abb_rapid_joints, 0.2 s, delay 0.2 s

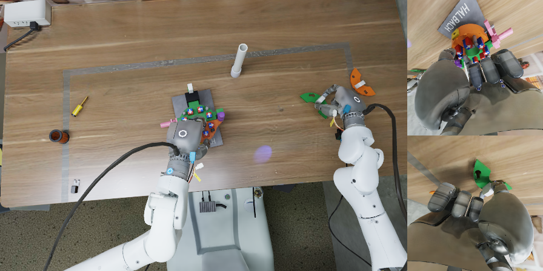R joints -62 -37 -5 -106 -38 -43 22, 560 -400 33, 21 17 -96, -62 78 0, 24, tips -54 -144 235, -53 -176 234, -27 -142 136, -6 -143 132, 16 -145 128. L joints 41 41 56 -134 63 55 -39, 470 13 122, 10 -25 -96, 98 17 6, 23, tips -47 153 225, -46 183 226, -21 153 128, -1 156 123, 20 157 118. Camera 347 29 888, 16 -2 -99, -11 -99 0
T_ROB_R: MoveAbsJ [-62.0,-37.0,-4.9,-106.3,-38.0,-43.4,21.6], vmax, fine, tool0;
T_ROB_R: g_MoveTo 23.8;
T_ROB_R: Set_thumb [-54.0,-144.1,234.6];
T_ROB_R: Set_index [-53.1,-175.8,233.7];
T_ROB_R: Set_middle [-26.6,-141.8,136.5];
T_ROB_R: Set_ring [-5.6,-143.4,132.0];
T_ROB_R: Set_little [15.9,-145.1,128.3];
T_ROB_L: MoveAbsJ [41.4,40.7,55.8,-133.7,63.3,55.0,-39.0], vmax, fine, tool0;
T_ROB_L: g_MoveTo 23.1;
T_ROB_L: Set_thumb [-47.3,152.5,225.2];
T_ROB_L: Set_index [-45.8,183.3,225.8];
T_ROB_L: Set_middle [-21.5,153.3,127.7];
T_ROB_L: Set_ring [-0.5,155.8,122.9];
T_ROB_L: Set_little [20.3,157.1,118.2];

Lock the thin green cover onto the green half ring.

T_ROB_R: MoveAbsJ [-63.5,-38.0,-2.3,-111.2,-34.6,-37.4,22.9], vmax, fine, tool0;
T_ROB_R: g_MoveTo 10.3;
T_ROB_R: Set_thumb [-54.1,-143.8,234.7];
T_ROB_L: MoveAbsJ [51.8,49.3,43.6,-143.0,51.9,54.3,-28.4], vmax, fine, tool0;
T_ROB_L: g_MoveTo 25.8;
T_ROB_L: Set_thumb [-47.0,153.2,224.9];
T_ROB_L: Set_index [-45.5,182.5,225.6];
T_ROB_L: Set_ring [-0.5,155.8,123.0];
